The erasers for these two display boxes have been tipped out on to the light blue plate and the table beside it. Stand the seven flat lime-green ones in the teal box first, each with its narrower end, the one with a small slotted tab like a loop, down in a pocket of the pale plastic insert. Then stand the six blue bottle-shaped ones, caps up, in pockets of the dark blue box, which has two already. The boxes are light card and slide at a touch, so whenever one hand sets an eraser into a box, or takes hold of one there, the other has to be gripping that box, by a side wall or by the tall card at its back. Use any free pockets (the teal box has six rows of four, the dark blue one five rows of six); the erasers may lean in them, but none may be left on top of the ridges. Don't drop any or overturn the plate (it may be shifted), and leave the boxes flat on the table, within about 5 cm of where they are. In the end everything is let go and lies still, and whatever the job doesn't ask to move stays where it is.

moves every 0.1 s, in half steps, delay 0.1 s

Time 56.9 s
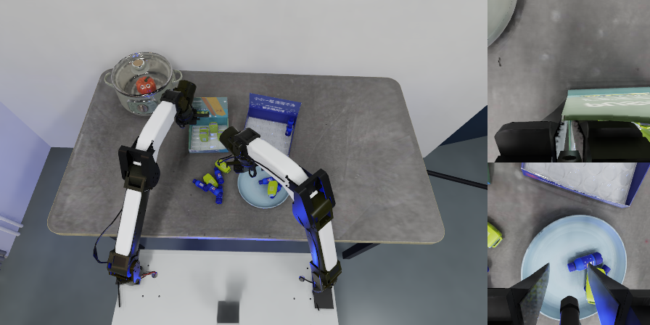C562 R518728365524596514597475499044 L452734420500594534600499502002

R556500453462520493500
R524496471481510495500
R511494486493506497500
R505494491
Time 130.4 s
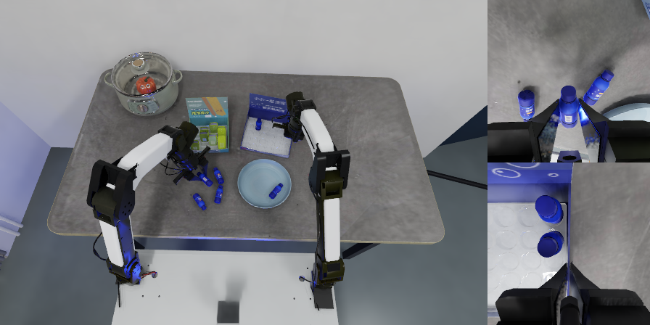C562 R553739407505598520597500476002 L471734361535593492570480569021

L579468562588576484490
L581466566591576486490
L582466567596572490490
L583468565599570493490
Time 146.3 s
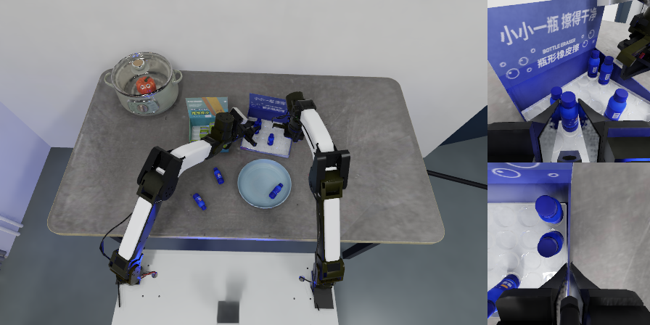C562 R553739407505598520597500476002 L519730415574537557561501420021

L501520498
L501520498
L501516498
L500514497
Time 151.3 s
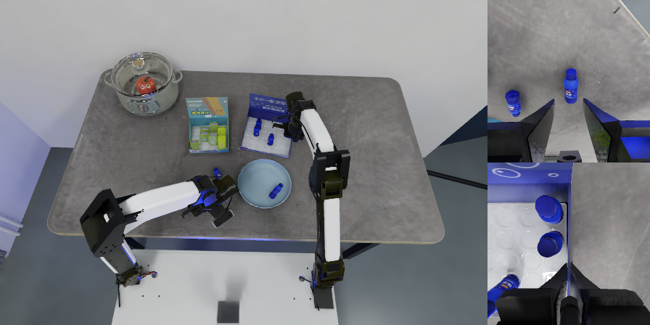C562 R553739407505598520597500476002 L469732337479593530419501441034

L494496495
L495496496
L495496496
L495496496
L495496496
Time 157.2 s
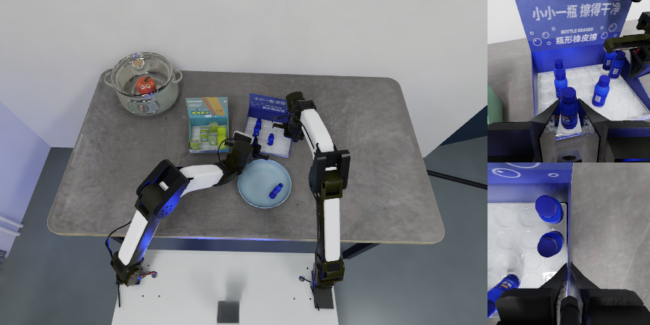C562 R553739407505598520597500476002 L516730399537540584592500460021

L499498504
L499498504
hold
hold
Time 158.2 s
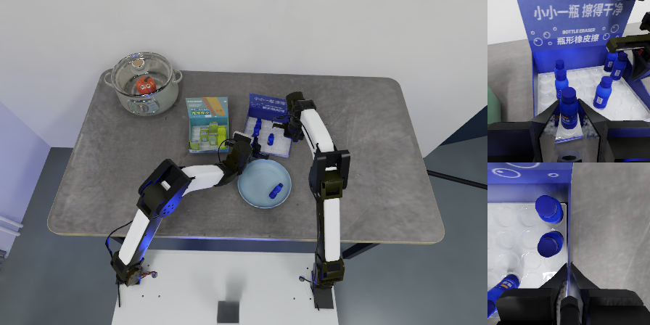C562 R553739407505598520597500476002 L516731400536538585592499461021

L500524500
L498518499
L500514497
L501508498
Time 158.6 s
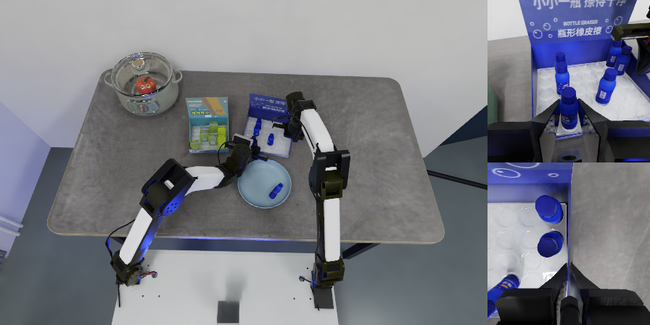C562 R553739407505598520597500476002 L515735401536537585592499461021

L501506498
L500504497
hold
hold
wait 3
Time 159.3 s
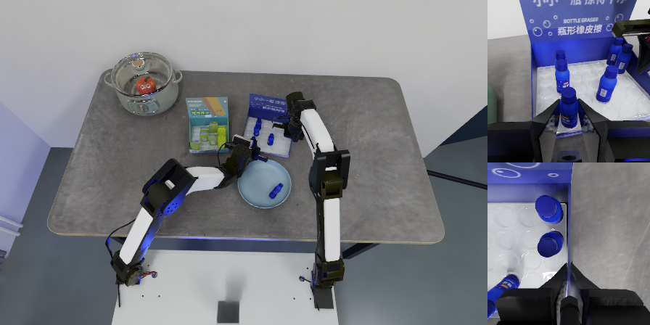C562 R553739407505598520597500476002 L515736401536537585592499461021

L501502498500500500514
L501502498500500500507
hold
hold
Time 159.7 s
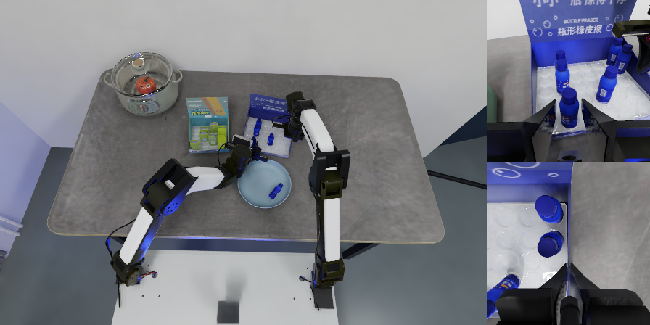C562 R553739407505598520597500476002 L515735401536537586592499461028

hold
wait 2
L500500500500500500507
L500500497500500500507
L494492485500500500505
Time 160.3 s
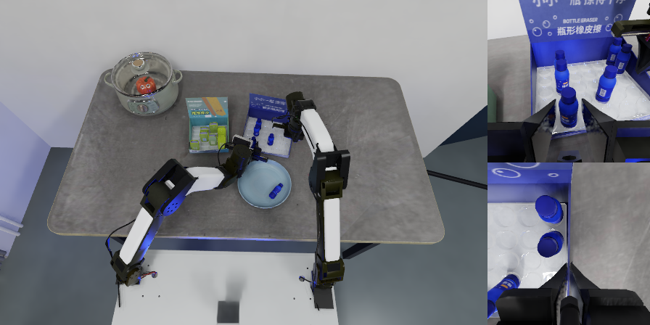C562 R553739407505598520597500476002 L515736401537537585592499461031

L489484476
L479464460496500499500
L470452448493500499500
L456458441470498502500
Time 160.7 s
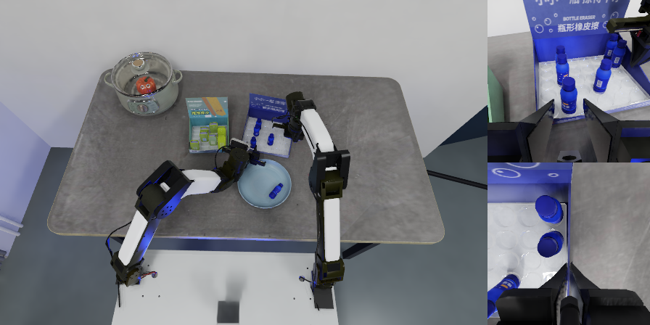C562 R553739407505598520597500476002 L512733394537539584592498461034

L446470440451496504500
L433492446422490504500
L425512452404484504500
L420524450394474504500
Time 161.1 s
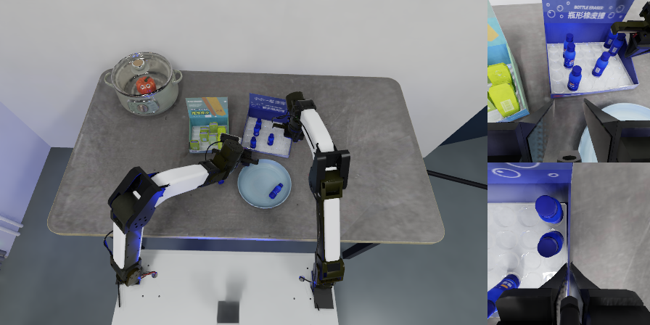C562 R553739407505598520597500476002 L505726386535559572593489464034

L420528443391466504500
L424530441391458504500
L424532438391452504500
L431526442402452506500
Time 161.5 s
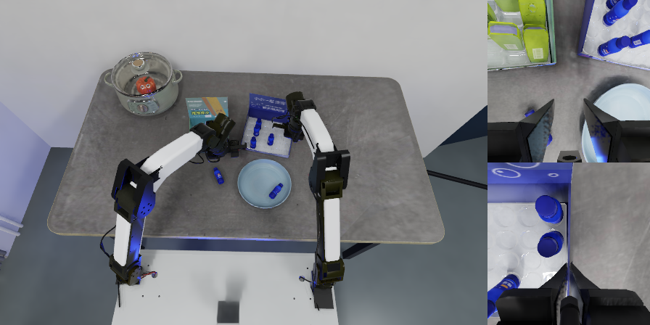C562 R553739407505598520597500476002 L491729379523595521597476502034

L439518445415454506500
L459508456439466505500
L471500466456476503500
L485496480476488504500
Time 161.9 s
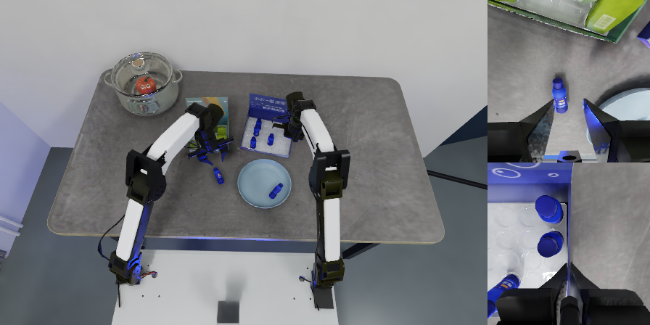C562 R553739407505598520597500476002 L481732374520596482592487536034

L491496485487494503500
L496496489493498502500
L496496492
L495496491
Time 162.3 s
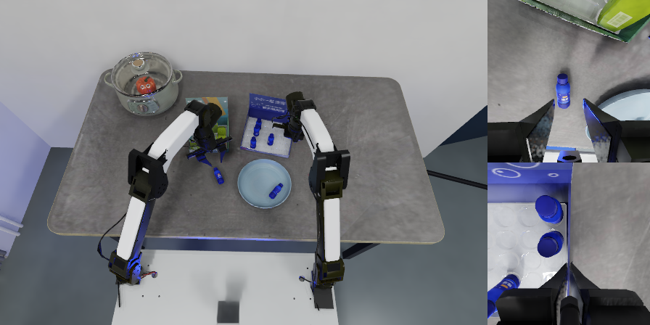C562 R553739407505598520597500476002 L481732373521595477591490540034

L495496491
L494496492
L495496491
L495496493
L496496492
L495496491
L494496492
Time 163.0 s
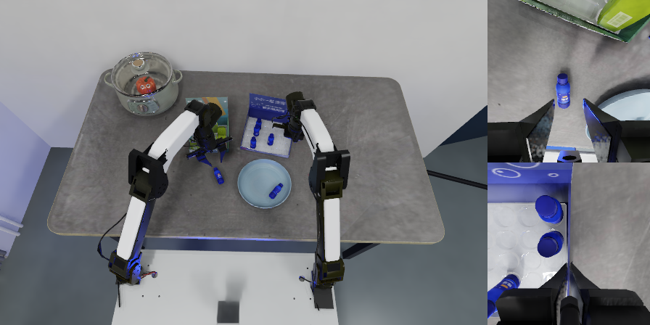C562 R553739407505598520597500476002 L480732373521595477591490540034

L495496493
L495494493
L495496493
L496496492
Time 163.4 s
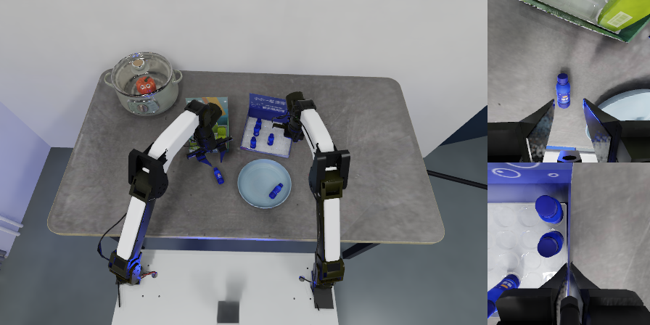C562 R553739407505598520597500476002 L480732373521595477591490540034

L495496491
L496508489495500503500
L494518488489500504500
L498536483484502507500
L498552477480502509500
L499548473484500507500
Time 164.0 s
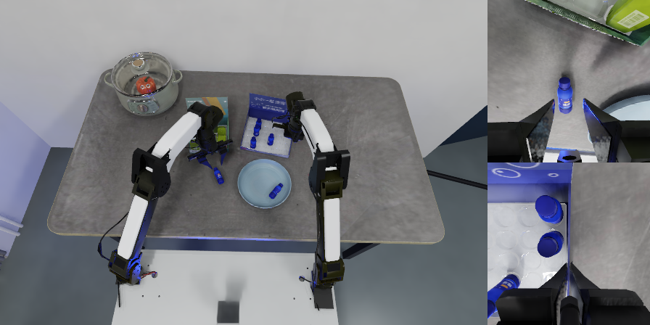C562 R553739407505598520597500476002 L481738372518594472591495541034

L501538477489500504500
L501524486
L502514488
L498506490
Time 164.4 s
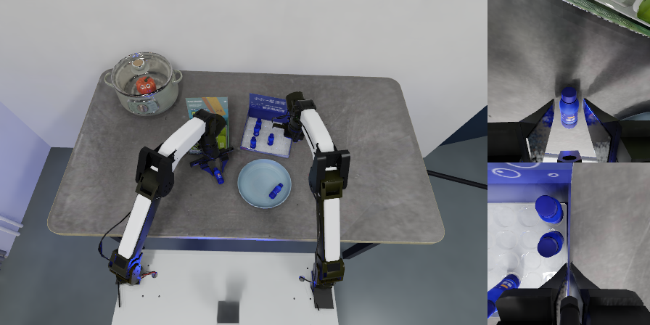C562 R553739407505598520597500476002 L481745369516593467591498540034

L498498493
L498498493499500502482
L498498493499500502482
L499496494499500502483
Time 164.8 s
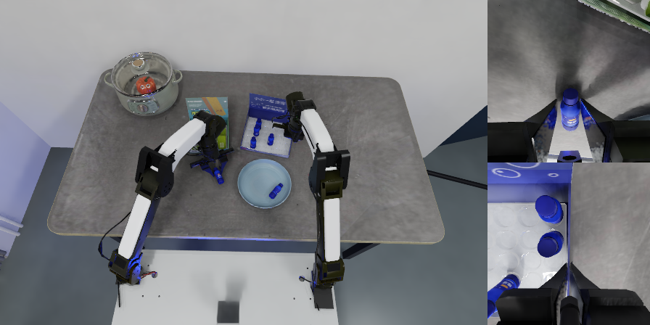C562 R553739407505598520597500476002 L481746368516593467591499541025

L499494494497500500487
L499494494497500500488
L497494495499500502489
L497494495
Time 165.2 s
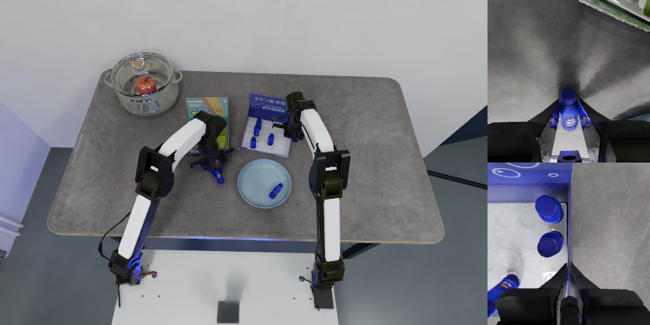C562 R553739407505598520597500476002 L481746368516593467591498541022

L497494495
L498494493
L498494493
L498494493
L497494495
L495494493
L495494493
L497494495
L497494495
L497494495
L497484495
L498476496499502502490
L512458502513512497490
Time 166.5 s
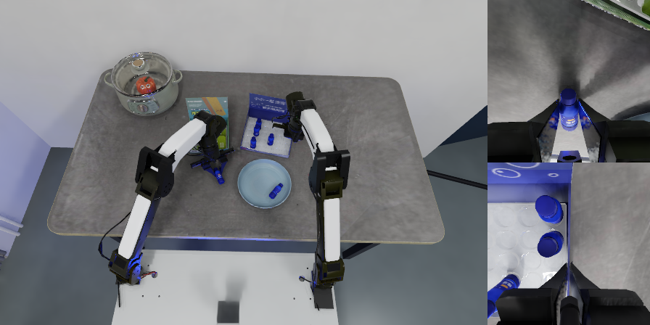C562 R553739407505598520597500476002 L482745368517593467591498541022

L522446505528522494490
L546434519553540489490
L563432531573552487490
L577436542588558484490
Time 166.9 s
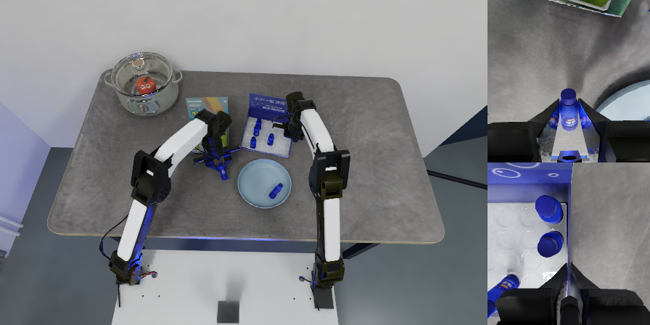C562 R553739407505598520597500476002 L488735370517597485596486524022

L585438548596558483490
L590446558604552484490
L594450559609548483490
L599456562611540484490
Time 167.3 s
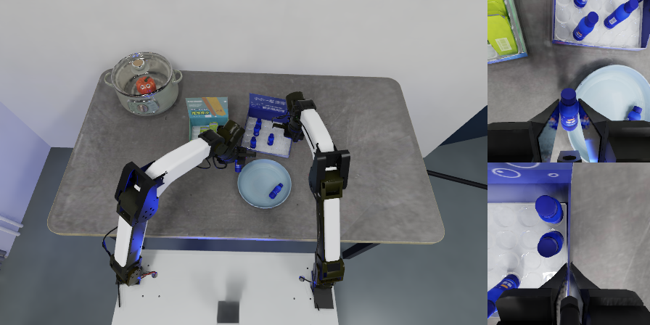C562 R553739407505598520597500476002 L503728375531589533594476477022

L602454565612534483490
L596462573596522483490
L590472576579512485490
L569488574552504490490
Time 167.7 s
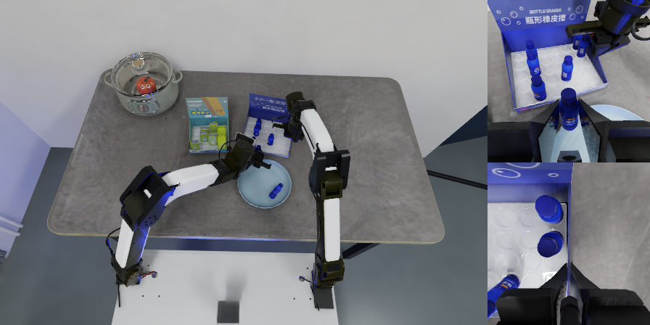C562 R553739407505598520597500476002 L521726385548554569585491447022

L554496567531502494490
L532494546517500495490
L516500528508500499490
L505498517
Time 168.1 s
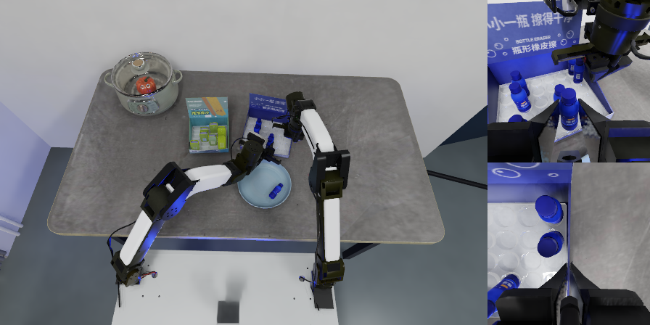C562 R553739407505598520597500476002 L530727395551539576583498445022

L501494508
L499494504
L499494504
L499494504
L499494504
L499494504
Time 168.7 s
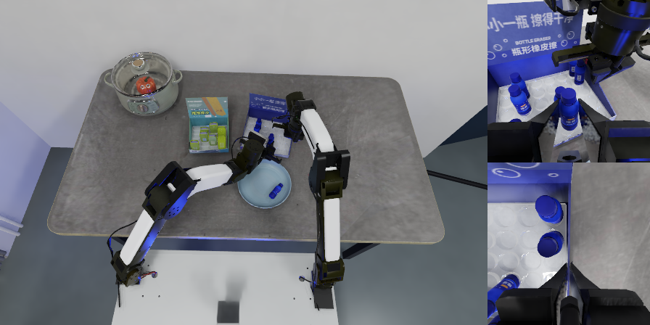C562 R553739407505598520597500476002 L531728396551539577583499445022

L499494504
L500496503
L500496503
L502496501
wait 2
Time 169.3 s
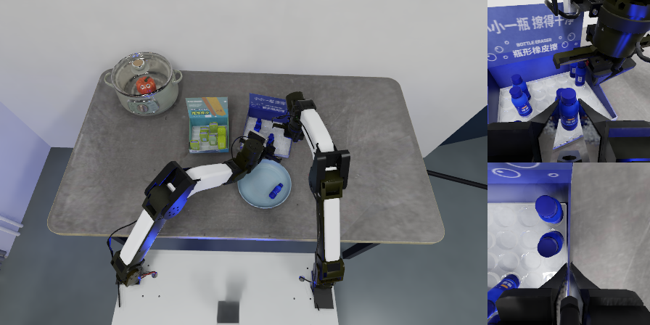C562 R553739407505598520597500476002 L531727396551538577583499445022

hold
L500504503
L500510503
L502522504502498501490
L502530504
L503530503503498503490
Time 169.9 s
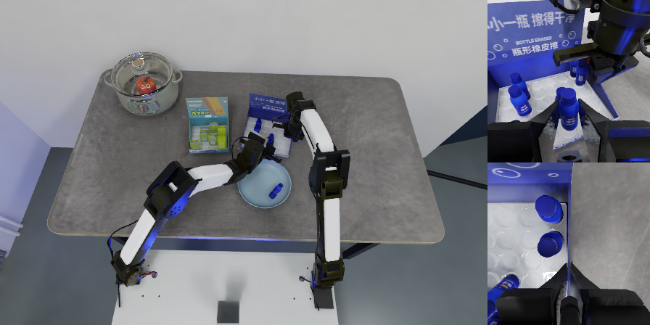C562 R553739407505598520597500476002 L531729397551538577584499446022

L503524500
L503518500
L501518498
L500518497
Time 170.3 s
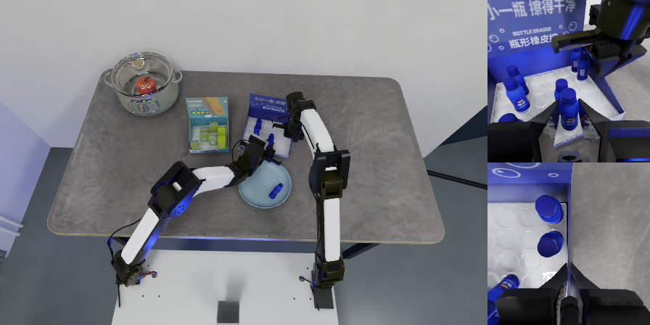C562 R553739407505598520597500476002 L531733398550537578584501446022

L500516497
L500510497
L500508497
L500506497
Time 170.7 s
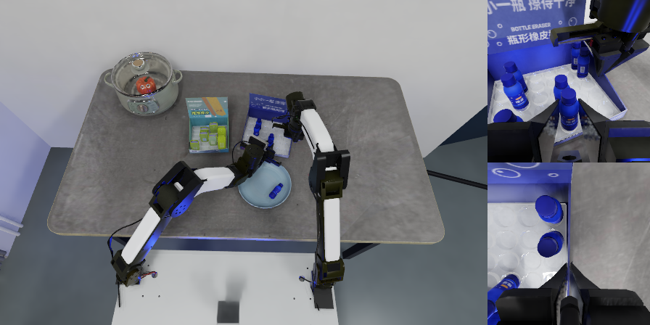C562 R553739407505598520597500476002 L531735398550537578584501446022

L500506497
L500506497
L500506497
L500506497
L500506497
L500504497
hold
L500502500500500500514
L500502500500500500507
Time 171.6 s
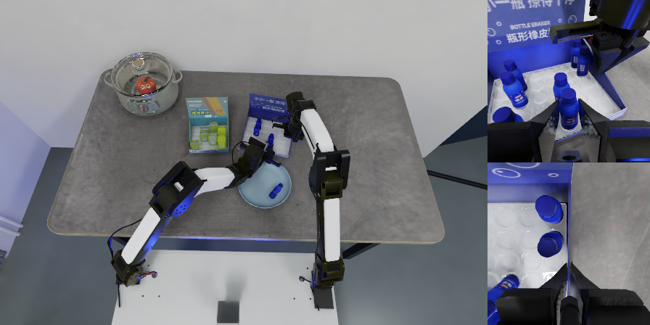C562 R553739407505598520597500476002 L531735397550537578584501446023

hold
hold
hold
hold
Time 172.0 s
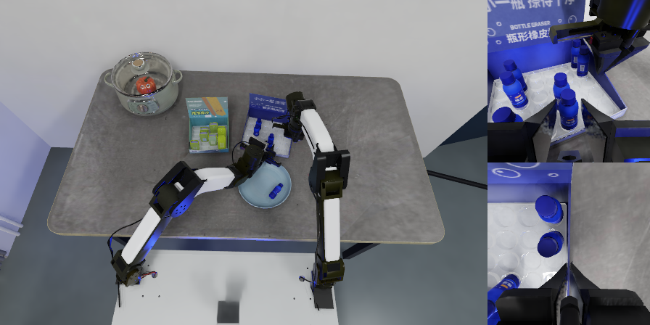C562 R553739407505598520597500476002 L531735397550537578584501446028

hold
L498498499500500500507
L498498496500500500507
L491490485500500500505
L486478476
R500500500500500500514 L470456468500498497500
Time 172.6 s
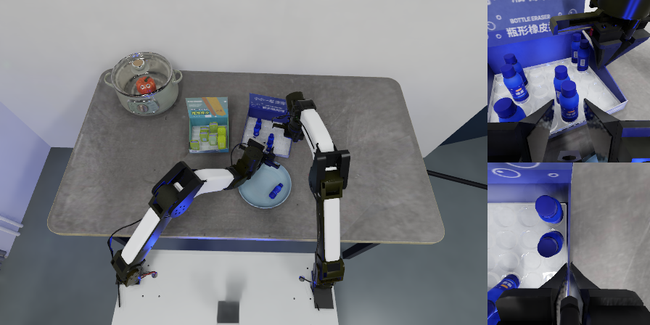C562 R553739407505598520597500476002 L530737396549538578584501446035

R500498500500500500507 L454442465498494496500
R500498500500500500510 L428440490492482494494
L411446515485474493494
R501490496500500500505 L393468552478464495493
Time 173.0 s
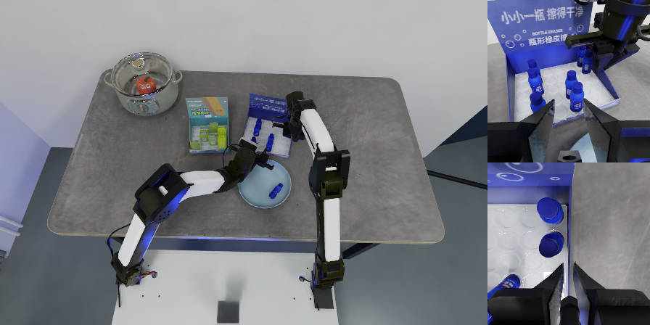C562 R553739407505598520597500476012 L520727391546540580587499451032

R501480493 L390484575475460495500
R505460478 L423504582476466498500
R509446464 L456514580477472499500
R507444434492502504500 L497530567482486503500
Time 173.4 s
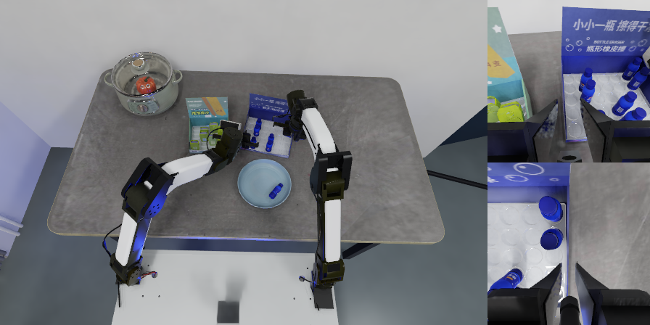C562 R554734405505598521597500476015 L504723406528549583596492472027

R508450411487506507500 L517538558485492506500
R493472386473516517512 L521528540491498505500
R474486373464526525512 L514516527493498502500
R453508364452536528513 L504504514
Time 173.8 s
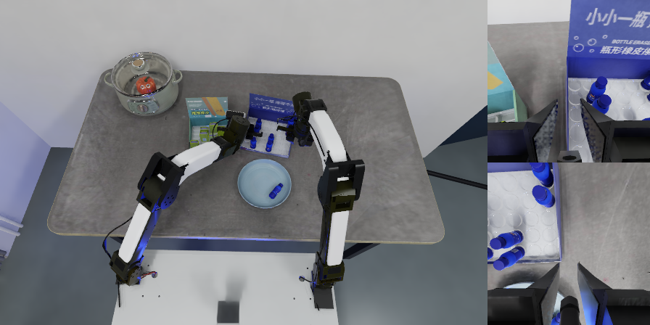C562 R553725389499599511596504471023 L507729416523556580597493477027

R439520360443542529507 L501502506
R437526371444542524505
R444524385448540520500
R463516418461530510500
